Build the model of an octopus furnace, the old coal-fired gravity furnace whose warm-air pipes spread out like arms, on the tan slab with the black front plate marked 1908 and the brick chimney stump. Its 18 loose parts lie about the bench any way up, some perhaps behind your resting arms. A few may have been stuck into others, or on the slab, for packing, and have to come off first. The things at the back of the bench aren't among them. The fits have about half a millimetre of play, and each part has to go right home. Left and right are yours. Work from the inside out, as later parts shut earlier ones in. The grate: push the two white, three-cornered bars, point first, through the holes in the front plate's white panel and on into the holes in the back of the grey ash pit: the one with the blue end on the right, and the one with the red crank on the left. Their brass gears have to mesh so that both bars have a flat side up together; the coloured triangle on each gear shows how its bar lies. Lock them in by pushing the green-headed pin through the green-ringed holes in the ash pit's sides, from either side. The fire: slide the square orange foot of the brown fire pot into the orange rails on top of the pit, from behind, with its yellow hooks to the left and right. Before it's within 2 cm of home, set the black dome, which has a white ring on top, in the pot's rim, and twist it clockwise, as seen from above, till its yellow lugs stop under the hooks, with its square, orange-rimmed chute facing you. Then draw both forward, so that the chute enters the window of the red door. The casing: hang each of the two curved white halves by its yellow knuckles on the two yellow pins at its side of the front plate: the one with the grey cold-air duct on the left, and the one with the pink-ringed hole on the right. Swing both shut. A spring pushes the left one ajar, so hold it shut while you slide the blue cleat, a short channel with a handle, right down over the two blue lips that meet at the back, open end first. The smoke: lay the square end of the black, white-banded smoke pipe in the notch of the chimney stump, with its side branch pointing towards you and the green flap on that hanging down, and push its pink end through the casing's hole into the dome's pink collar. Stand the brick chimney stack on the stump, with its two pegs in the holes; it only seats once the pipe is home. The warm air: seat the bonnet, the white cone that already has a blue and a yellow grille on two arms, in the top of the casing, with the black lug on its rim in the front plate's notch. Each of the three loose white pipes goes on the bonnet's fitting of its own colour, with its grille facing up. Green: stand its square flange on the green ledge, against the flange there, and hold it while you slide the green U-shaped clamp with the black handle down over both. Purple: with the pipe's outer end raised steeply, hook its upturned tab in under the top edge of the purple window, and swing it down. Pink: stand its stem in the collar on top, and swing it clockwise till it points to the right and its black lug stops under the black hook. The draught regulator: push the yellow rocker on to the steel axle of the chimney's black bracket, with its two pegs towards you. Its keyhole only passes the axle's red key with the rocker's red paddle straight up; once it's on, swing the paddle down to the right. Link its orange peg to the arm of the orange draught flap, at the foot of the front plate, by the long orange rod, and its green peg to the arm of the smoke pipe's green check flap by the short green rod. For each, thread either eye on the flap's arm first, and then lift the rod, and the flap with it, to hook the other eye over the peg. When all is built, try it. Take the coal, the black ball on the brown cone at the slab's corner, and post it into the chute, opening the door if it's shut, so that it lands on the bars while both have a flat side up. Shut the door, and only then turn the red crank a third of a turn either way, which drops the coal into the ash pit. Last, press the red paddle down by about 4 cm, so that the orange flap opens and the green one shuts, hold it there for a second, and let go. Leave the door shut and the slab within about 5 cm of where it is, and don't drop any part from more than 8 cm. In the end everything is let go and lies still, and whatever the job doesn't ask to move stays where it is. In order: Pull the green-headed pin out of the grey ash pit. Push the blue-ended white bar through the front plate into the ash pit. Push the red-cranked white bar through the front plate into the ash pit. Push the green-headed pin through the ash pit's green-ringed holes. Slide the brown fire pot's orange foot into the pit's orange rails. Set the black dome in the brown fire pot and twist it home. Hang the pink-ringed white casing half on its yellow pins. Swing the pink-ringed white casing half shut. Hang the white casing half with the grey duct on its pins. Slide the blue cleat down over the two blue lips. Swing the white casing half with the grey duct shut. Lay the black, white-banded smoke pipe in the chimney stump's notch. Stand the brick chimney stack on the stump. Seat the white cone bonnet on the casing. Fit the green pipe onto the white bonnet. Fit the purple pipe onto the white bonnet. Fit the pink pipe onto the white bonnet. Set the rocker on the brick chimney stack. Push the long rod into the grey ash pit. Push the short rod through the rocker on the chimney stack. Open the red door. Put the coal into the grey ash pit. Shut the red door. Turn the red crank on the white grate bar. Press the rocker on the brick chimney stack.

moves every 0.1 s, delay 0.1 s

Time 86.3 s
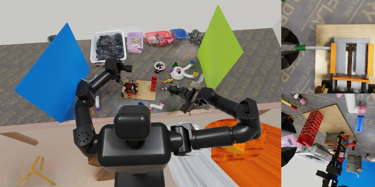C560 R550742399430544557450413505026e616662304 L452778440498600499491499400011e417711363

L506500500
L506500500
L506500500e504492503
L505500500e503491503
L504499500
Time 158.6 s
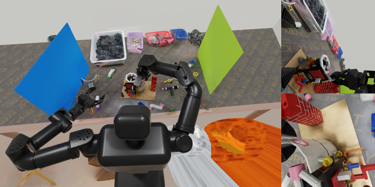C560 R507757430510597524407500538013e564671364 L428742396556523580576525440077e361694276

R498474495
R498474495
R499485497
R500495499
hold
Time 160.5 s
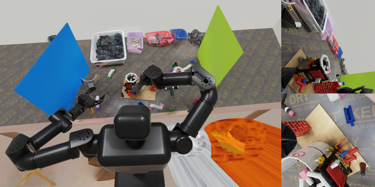C560 R510747412499594535429475566000e582663354 L428742396556523580576525440077e361694276

R502509494505514511500
R502512500505514511500
R503517510505515510500
R500520518505514510500
R501521519503513510500
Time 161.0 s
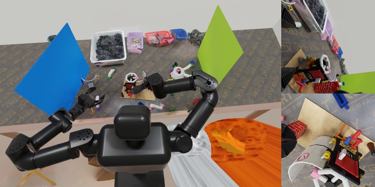C560 R511752413493588546456456578000e586672356 L428742396556523580576525440077e361694276

R502517518503512508500
R501513516503510506500
R499508508501505504500
R499506506501504503500
R500505509502505504500
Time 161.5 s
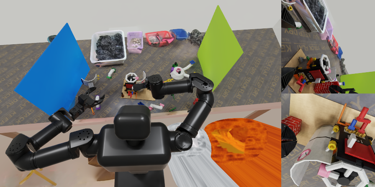C560 R512759421492585552475447581000e586685359 L428742396556523580576525440077e361694276

R500507508501505504500
R500506506501504503500
R501504506501504502500
R500504505501503502500e497501502
R499504506501503502500e497500502
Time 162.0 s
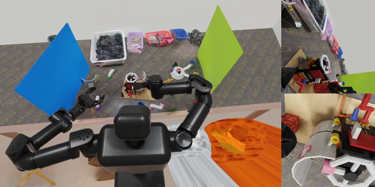C560 R513762424491583555484445582000e585690360 L428742396556523580576525440077e361694276

R500502507501503502500
R500503504
R499501502
hold
hold
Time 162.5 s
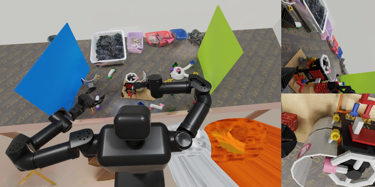C560 R513763425491583555487444582000e585690360 L428742396556523580576525440077e361694276

hold
R497499502
R495500503
R495500503
R495500503
R494500504
R494500504
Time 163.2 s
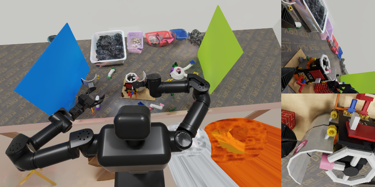C560 R511763427491583556487444582000e583690361 L428742396556523580576525440077e361694276

R494500503
R494500503e493493503
R494500504e493492502
R496498506
R496499504
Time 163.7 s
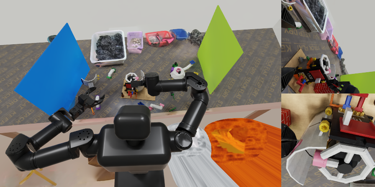C560 R508763429491583556487444582000e580689363 L428742396556523580576525440077e361694276

R495499503
R494499503
R494500504
R494500504
R495500503e493493502
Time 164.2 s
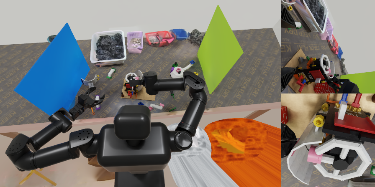C560 R506763430491583556487444582000e577688364 L428742396556523580576525440077e361694276

R495500503e493492502
R496498505
R495499504501501500500
R495500503
R494500503
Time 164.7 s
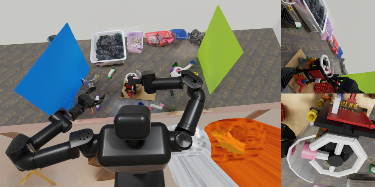C560 R503763432492582556488443581000e574687365 L428742396556523580576525440077e361694276

R495500504
R495500503e495493501
R495500503e495493501
R496498505
R495499505
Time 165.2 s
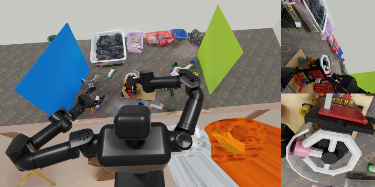C560 R501763433491582556488443582000e571686366 L428742396556523580576525440077e361694276

R497499503
hold
hold
hold
R505496495
